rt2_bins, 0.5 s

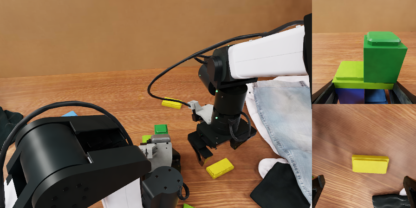R 296 -191 61, -6 2 -100, 42 -91 -4, 92. L 336 -42 50, 100 1 -8, 1 -100 -2, 61. Camera -56 -36 543, 75 -3 -66, -6 -100 -3

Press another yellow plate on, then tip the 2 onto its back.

0 128 128 128 128 129 128 1 128 128 128 128 128 128 115
